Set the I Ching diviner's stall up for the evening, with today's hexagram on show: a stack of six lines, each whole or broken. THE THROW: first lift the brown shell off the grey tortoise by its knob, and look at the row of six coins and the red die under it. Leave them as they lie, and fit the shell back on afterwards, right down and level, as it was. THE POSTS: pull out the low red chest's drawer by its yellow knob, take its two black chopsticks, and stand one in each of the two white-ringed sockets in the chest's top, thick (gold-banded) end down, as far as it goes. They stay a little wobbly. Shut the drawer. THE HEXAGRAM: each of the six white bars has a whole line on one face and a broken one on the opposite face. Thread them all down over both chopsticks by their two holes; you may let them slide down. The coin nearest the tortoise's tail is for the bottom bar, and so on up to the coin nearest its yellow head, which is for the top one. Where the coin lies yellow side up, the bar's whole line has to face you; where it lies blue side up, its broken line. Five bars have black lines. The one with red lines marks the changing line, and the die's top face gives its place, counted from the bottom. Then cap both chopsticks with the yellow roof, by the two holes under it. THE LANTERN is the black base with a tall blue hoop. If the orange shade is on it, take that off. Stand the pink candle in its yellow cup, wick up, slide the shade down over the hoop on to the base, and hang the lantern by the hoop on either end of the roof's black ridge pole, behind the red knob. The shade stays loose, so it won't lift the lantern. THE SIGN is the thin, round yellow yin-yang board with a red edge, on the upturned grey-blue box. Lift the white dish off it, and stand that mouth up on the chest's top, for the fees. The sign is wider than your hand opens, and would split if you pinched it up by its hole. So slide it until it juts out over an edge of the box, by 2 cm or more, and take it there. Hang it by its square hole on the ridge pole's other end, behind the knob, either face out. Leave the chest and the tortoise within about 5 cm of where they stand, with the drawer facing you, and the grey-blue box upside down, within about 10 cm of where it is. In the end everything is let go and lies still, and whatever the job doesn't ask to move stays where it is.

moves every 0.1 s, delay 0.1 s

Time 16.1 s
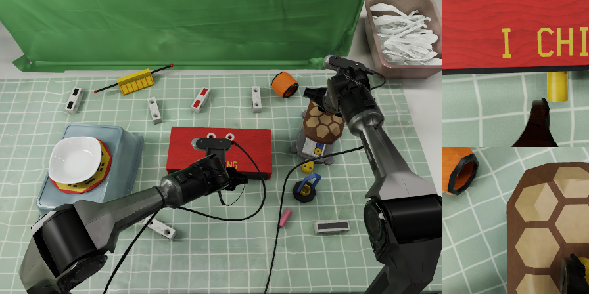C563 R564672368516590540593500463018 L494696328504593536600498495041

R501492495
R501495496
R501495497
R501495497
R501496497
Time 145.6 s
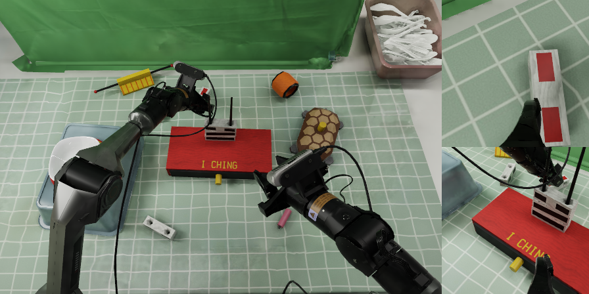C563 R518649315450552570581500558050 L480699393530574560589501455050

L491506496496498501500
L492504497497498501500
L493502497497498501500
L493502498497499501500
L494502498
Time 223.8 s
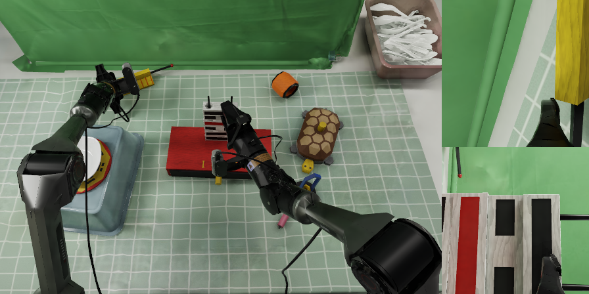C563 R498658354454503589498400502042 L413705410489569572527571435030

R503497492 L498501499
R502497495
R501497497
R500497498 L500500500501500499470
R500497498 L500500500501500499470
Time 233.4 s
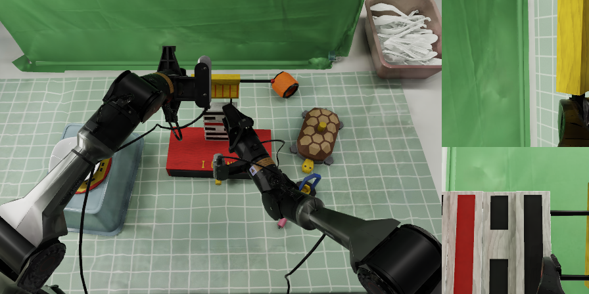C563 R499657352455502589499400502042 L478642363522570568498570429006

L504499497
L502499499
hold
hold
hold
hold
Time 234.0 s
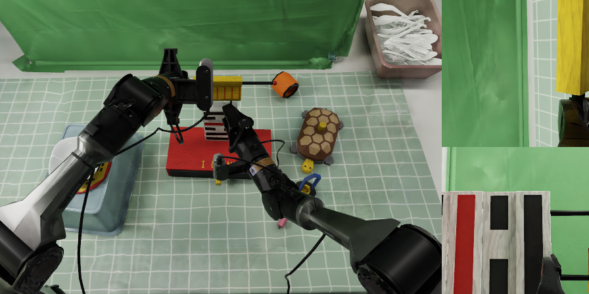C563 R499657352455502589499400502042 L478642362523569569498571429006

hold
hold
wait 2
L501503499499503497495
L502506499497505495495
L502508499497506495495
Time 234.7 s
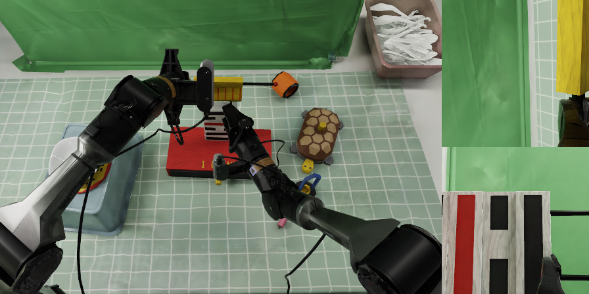C563 R499657352455502589499400502042 L479642362526569568497571429006

L501510500496505496495
L500512500498504497495
L500513501499502498495
L500510501
L499508502
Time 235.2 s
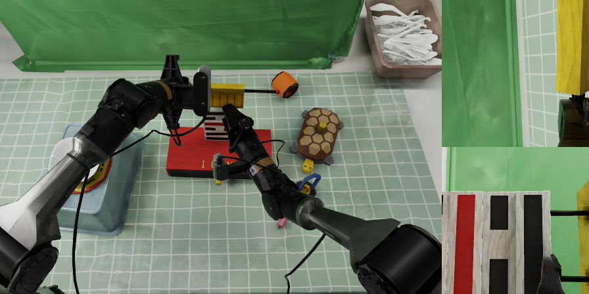C563 R499657352455502589499400502042 L480647361531570564496569427006

L499507502
L499508502
L498509503
L498510502
L498507502
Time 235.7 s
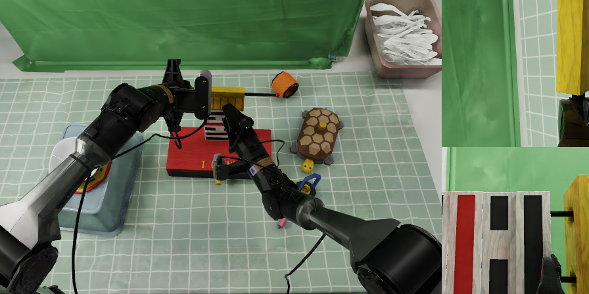C563 R499657352455502589499400502042 L480650361532570564496569428006

L498504502
L498502502
L498502502
L498501502
L498501502
L498501501
hold
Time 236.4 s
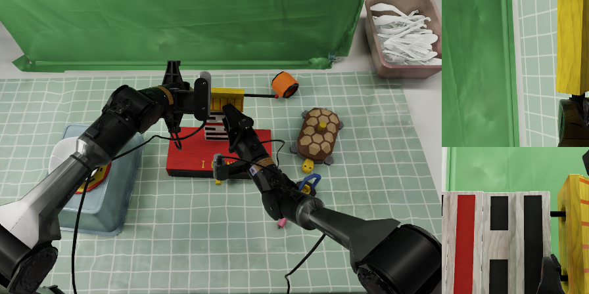C563 R499657352455502589499400502042 L480651362532570565496569428006

hold
hold
hold
R507501487 L500501500499500500519
R514501474 L500501500499500500519
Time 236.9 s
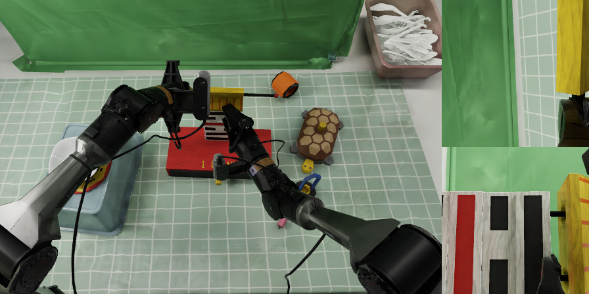C563 R499657351455503589498400502042 L480651362532570564497569427010

R514500474 L500501500500500501514
R516498473500501501500 L499503500
R518496471500501503500 L499503499
R517497474496500507500 L493494489
R515497480493500510500 L487484479
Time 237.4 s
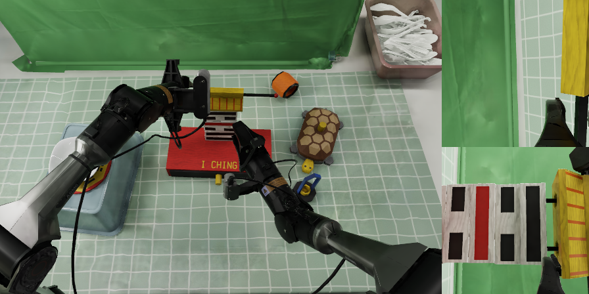C563 R506657339455504589500400505042 L480649362533569565498569428023

R510497489494500509500 L487486480
R507500493490500512500 L482492477499500503500
R507502496487500515500 L477500474499500504500
R507502497485500517500 L468510474499499506500
R508502497486500516500 L462515476499499507500
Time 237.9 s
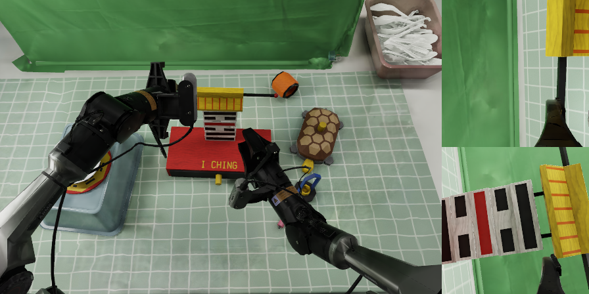C563 R509656335454507588522404519042 L470644351531568566499570429023

R507502497488500513500 L464517483500498507500
R506502498489500512500 L466520485499498507500
R505501498490501511500 L466522486499497507500
R506501498490501512500 L463524486499497507500
R505501499492501509500 L472520490499498506500
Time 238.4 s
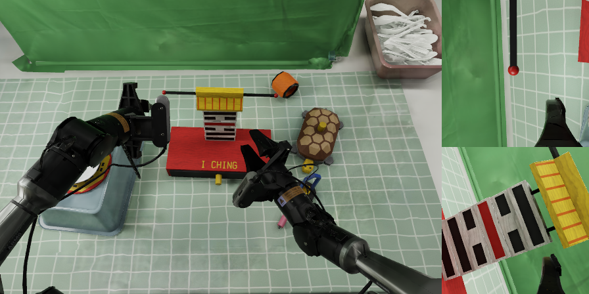C563 R511655334453511588537412531042 L457650345524571567498569428023

R505501499492501509505 L473521489499498505500
R505501498491501509505 L471523487498497506500
R506500498490501511500 L466527484497496506500
R505501499492501509500 L473523487498497506500
R504500499492501509500 L473523486498497505500
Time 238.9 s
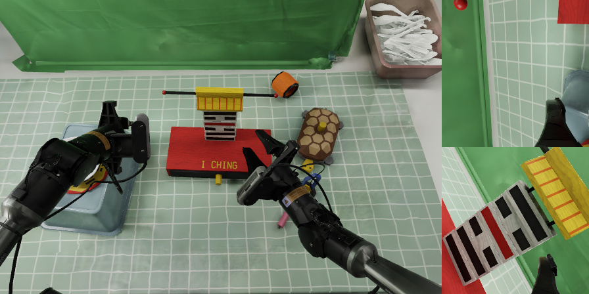C563 R512655333453514587550423540046 L445658340516573566499567426023

R504499499492501509500 L472524484498497505500
R505499499490501511500 L468527481497496506500
R504499500493501508500 L476521485497498505500
R504497499492502510500 L477521483498498505500
R505495499490502512500 L475522480498497505500
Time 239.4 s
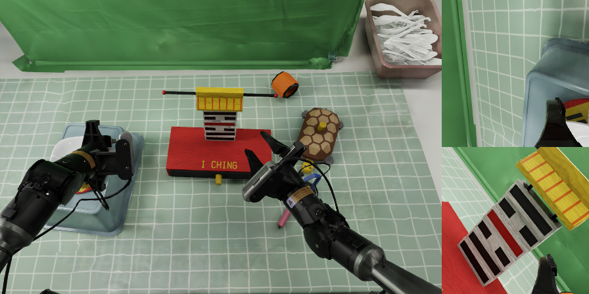C563 R514655331452519586561437548046 L434666333509575566500566425023

R505495499491502512500 L477521481498497504500
R505495499489503514500 L477520480498497504500
R505494498487504516500 L477518479499497503500
R505492497485504518500 L476518477499496504500
R506492496484504518500 L476517477500496503500
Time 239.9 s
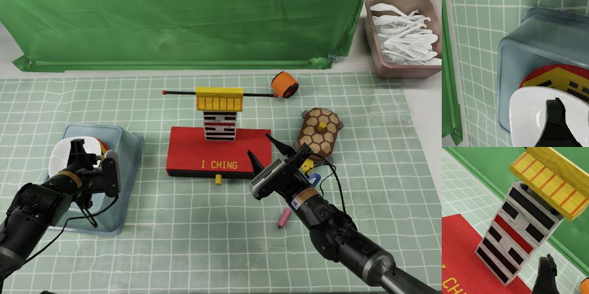C563 R516653330452524584575462554046 L424672325502575566503566425023

R505491489482503514500 L477514477501495503500
R505491484481502510500 L477512478502495503500
R503494488487501505500 L485509484501497502500
R502496486487501503500 L485507487501497502500
R501496485488500501500 L486506488502497502500
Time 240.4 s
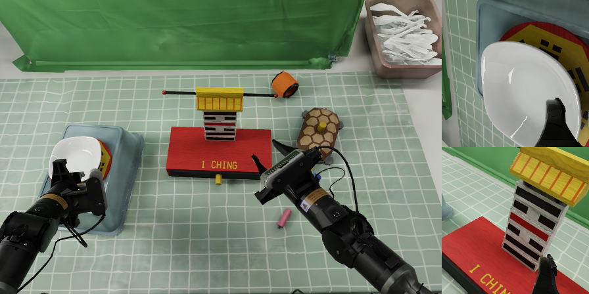C563 R518652324451535580580481557046 L416674319496573568506569427023

R501494483488500500500 L487506487502497502500
R500495486490500500500 L490506489501497502500
R501496489492501500500 L494506492
R500497491493501501500 L497506496
R500496492494501501500 L498506497
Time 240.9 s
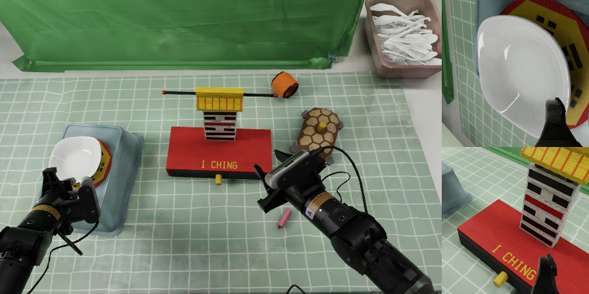C563 R518651318451546574581492559046 L413674316493570571509571430023

R499496492494501502500 L498505498
R499496492493501502500 L499505498
R499496494494501502500 L499505498
R499496497497501501500 L500505498
R499496499 L500504498
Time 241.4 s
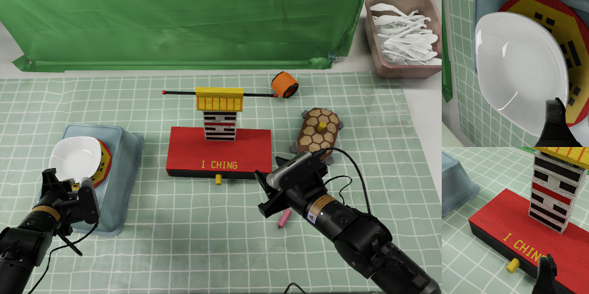C563 R518650315451551570581499558046 L413675316492571570509571430023

R499496500 L500502499
R500496501
R500496502
R500496502
R500498501
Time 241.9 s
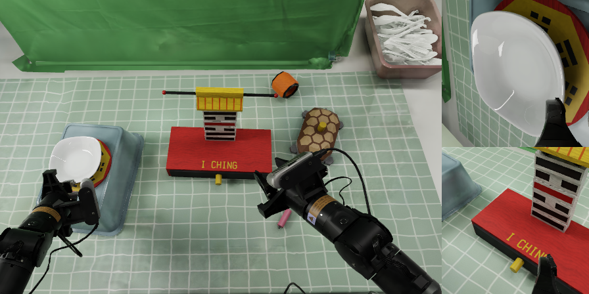C563 R518649315450551571582500557046 L412675315492571570508571430023

hold
hold
hold
L499506506499500498500
L498511511
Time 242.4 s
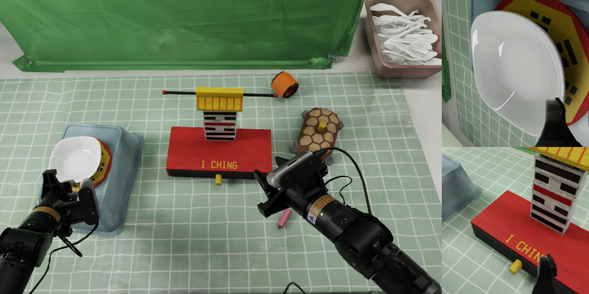C563 R518649315450550571582500557046 L412675316492571570508571430023

L498511513500500497500
L499512513
L499511511
L499510509
L499509507
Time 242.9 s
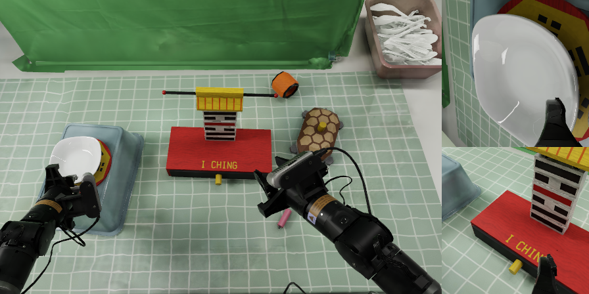C563 R518649315451550571582499558046 L412679321494571570509571430024

L499508505
L499508505
L499508506
L499508506
L499506504
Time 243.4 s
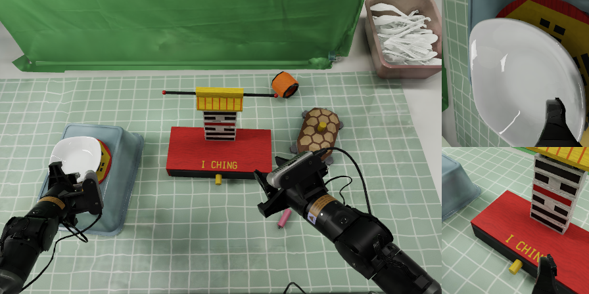C563 R518649315451550571582499558046 L412681323495571570510571430024

L499504502
L499503501
L499503501
L499503501499499499476
L499503500499499499476
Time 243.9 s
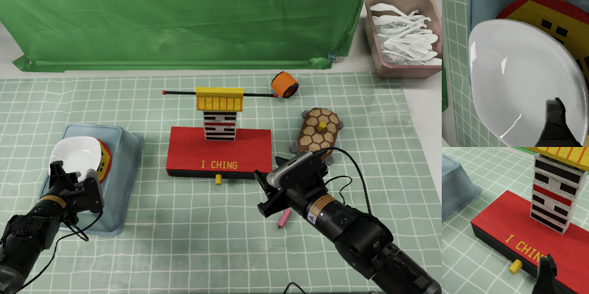C563 R518649315451550571582499558046 L412682323494571570510571430007

L499502500499500499489
L500503499
L500503499
L500503499
L500503498
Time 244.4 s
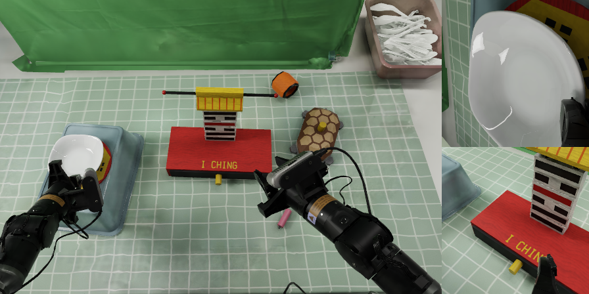C563 R518649315451550571582499558046 L412681324495570571511571430003

L500503498
L500503498
L500503498
L500502498
L500502498
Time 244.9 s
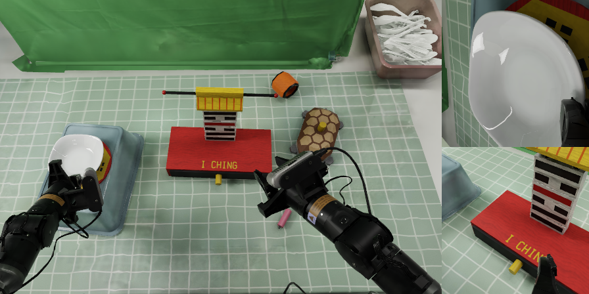C563 R518649315451550571582499558046 L412681324495570571511571430003

L500502499
hold
L501488499
L501474499
L509470501
L518471504
L530476508504501501497
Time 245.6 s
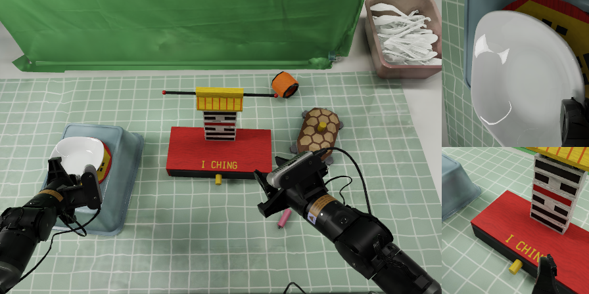C563 R518649315451550571582499558046 L414679322495577564510564424003

L537480512507501501497
L535482514508500500498
L537486516508500499497
L541488516507500498497
L545489517507501497498
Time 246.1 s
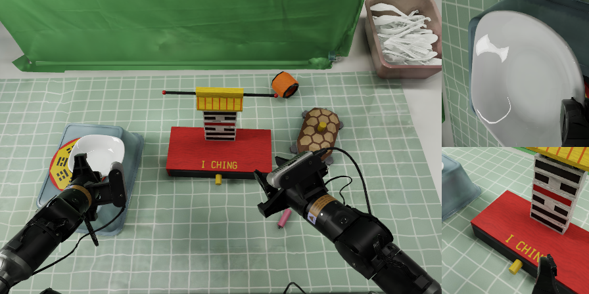C563 R518649315451550571582499558046 L428678324492576564506565424003

L547490517507502497498
L548491516507502497498
L548492516506502497497
L548494515506502496497
L549496515506502496497
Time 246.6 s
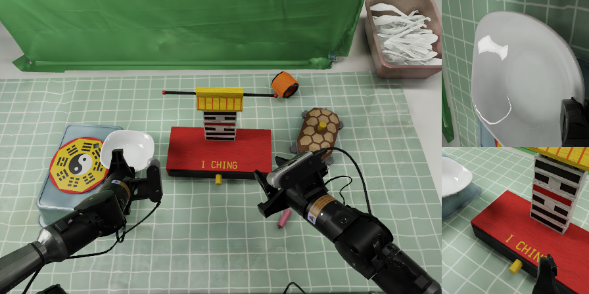C563 R518649315451550571582499558046 L447681328493575566503566425003

L547497514505502496498
L546499513505502496498
L543500512505502495498
L537499511505502495498
L532498510505502495498
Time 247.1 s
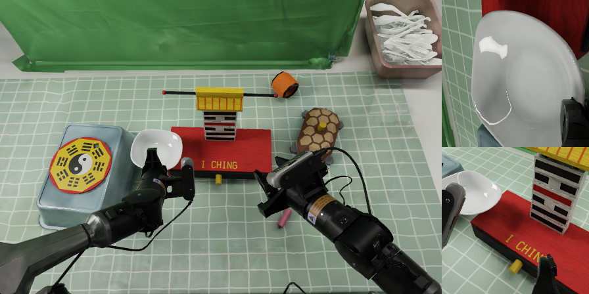C563 R518649315451550571582499558046 L461686331493575566502566425003

L527496509505501495498
L524495508504501495498
L521493507504501495498
L519492507504502496498
L517492506504502496498
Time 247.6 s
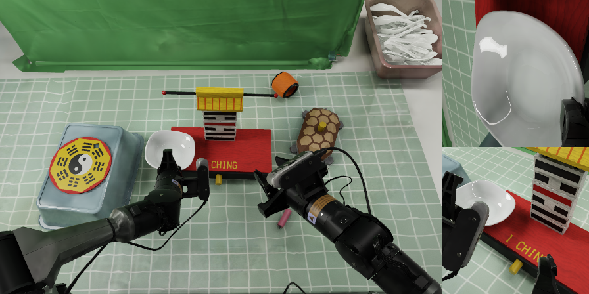C563 R518649315451550571582499558046 L467690332493574567502567426003

L517491506504502495498
L517491506504502495498
L517491506504502495498
L516491506504502495498
L514490505504502495498
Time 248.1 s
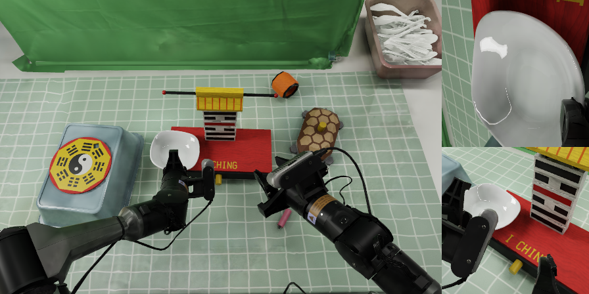C563 R518649315451550571582499558046 L469691333493574567501567426003

L512490504503502495498
L512490504503502495498
L512490504503502495498
L512490503503502495498
L510491503503502496498
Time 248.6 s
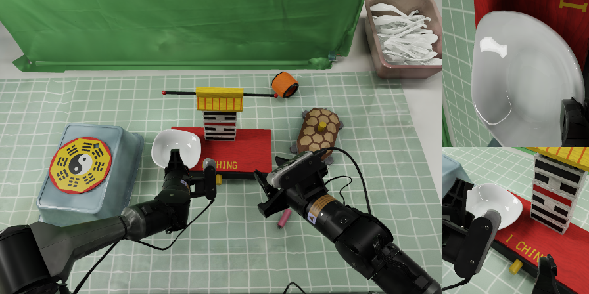C563 R518649315451550571582499558046 L471691333494573568502568427003

L507492502502501497498
L504494502
L502495501
L501497500
L500498500
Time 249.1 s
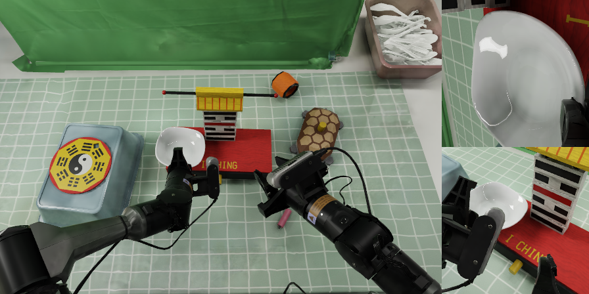C563 R518649315451550571582499558046 L472690334496572569503569428003

L500498500
hold
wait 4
L499504499505501495498
L498507498509501491498
L498508498508501492498
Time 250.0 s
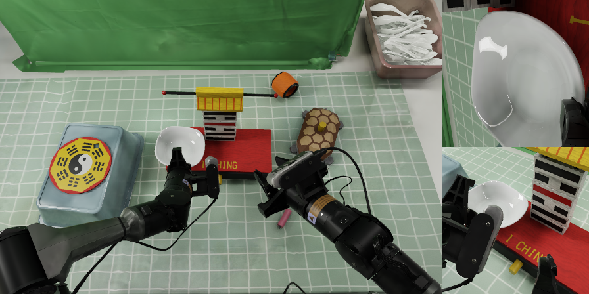C563 R518649315451550571582499558046 L472690334501568573507573432003

L499508498506501494498
L499508499505501496498
L498508498504501497498
L498510499503501498498
L498512499
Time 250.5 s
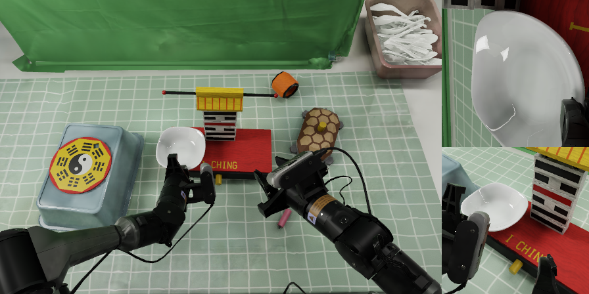C563 R518649315451550571582499558046 L473692333506563577512576436003

L498511499
L497510498
L496510498499500503498
L496510498499500503498
L496509498499500503498
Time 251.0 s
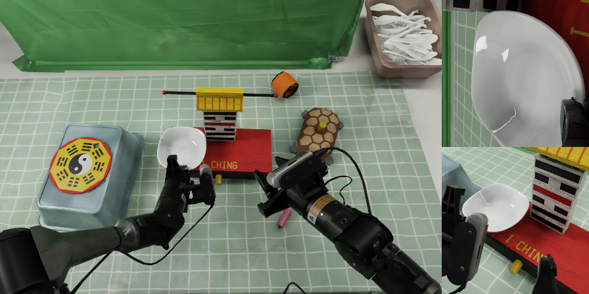C563 R518649315451550571582499558046 L473692334508562578513577437003

L495509498499500503498
L496507498499500503498
L497504499
L498501500
hold
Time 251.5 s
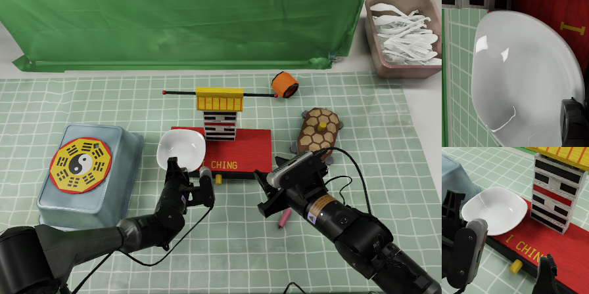C563 R518649315451550571582499558046 L472694333507563577511576436003

hold
L499500500500500501516
L499500500500500501516
L499500500500500500512
hold
hold
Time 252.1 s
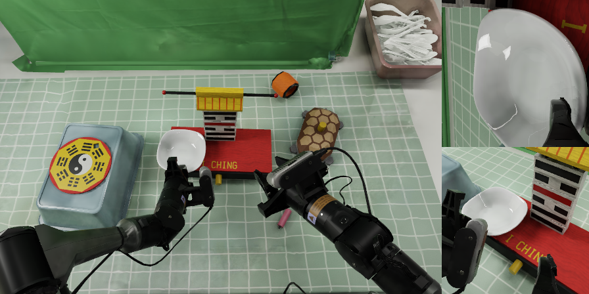C563 R518649315451550571582499558046 L472694333506563577510577437018

hold
hold
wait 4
L498491490
L495482479499499499500
L488478478497499498500
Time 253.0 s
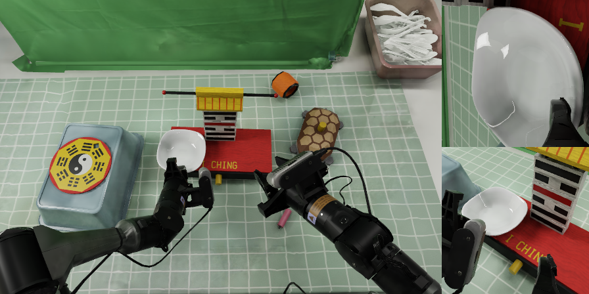C563 R518649315451550571582499558046 L471691329508564577512576436018

L480478482495497497500
L471482491494497496495
L466485498493496494495
L461488504492495492493
L461489507491495490500
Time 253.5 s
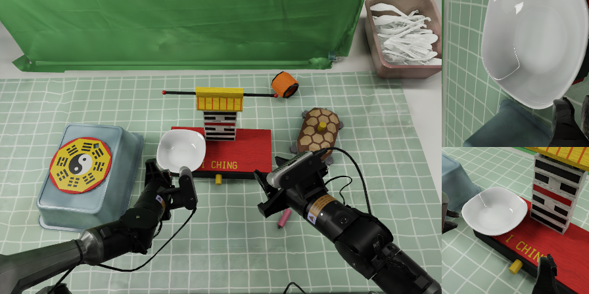C563 R518649315451550571582499558046 L460685328507569572520570431012

L469492506493496491500
L470493508494496492500
L469493511494494491500
L466491513495494491500
L466489516495493490500
